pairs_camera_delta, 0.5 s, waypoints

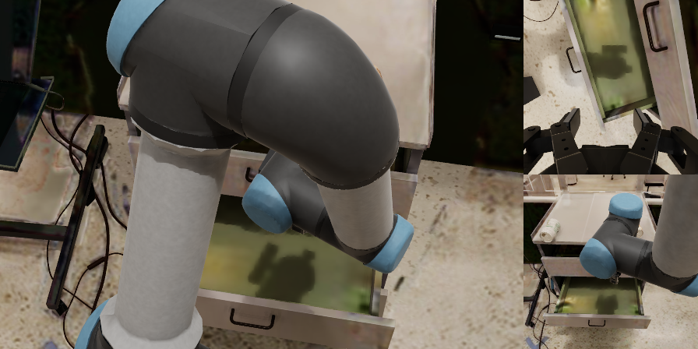R 85 60 1237, 0 47 88, 44 -79 42, 61. Camera 1764, 0 -60 -80

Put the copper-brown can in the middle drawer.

position x=+62 y=-148 z=-71 rotation rx=+1.9 ry=+19.2 rz=+41.8 grip=+21
